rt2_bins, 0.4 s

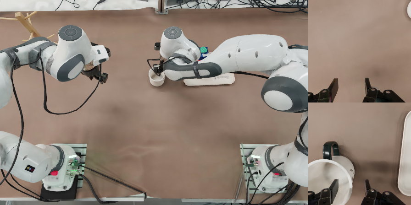R 464 -20 83, -1 5 -100, 9 -99 -6, 50. L 363 318 220, 2 7 -100, -34 -94 -7, 50. Camera -38 29 1052, 32 1 -95, 0 -100 -1

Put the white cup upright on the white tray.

0 128 129 125 128 128 128 107 128 128 128 128 128 128 106
